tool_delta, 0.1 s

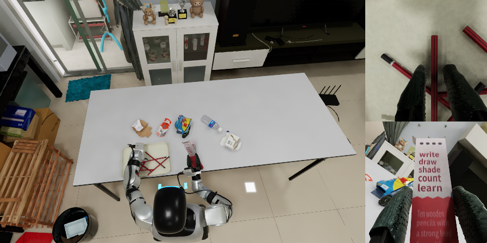R 53 1048 440, -16 -32 93, 81 -58 -7, 42. L -277 1165 473, -20 93 30, 98 20 4, 18. Camera 1185, 0 84 54, 100 0 0

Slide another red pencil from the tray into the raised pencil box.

R525493489497519488458 L496499506501499501499
